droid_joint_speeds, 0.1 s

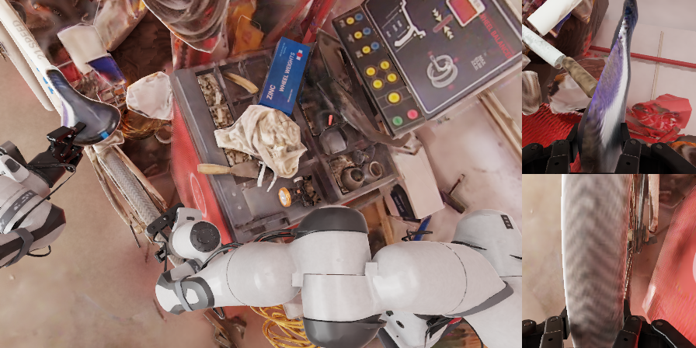R joints 64 71 -6 -96 62 181 -16, 401 77 -228, 21 15 -97, 27 -96 -9, 52. L joints 18 69 -25 -88 -105 132 62, 741 179 -28, 59 -78 -19, 27 -3 96, 45. Camera 209 153 929, 23 -35 -91, -45 -86 22

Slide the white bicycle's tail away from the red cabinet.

[0.02, 0.01, 0.00, 0.03, 0.02, 0.01, 0.04, 0.87, 0.00, 0.00, 0.00, 0.00, 0.03, 0.00, -0.03, 0.96]
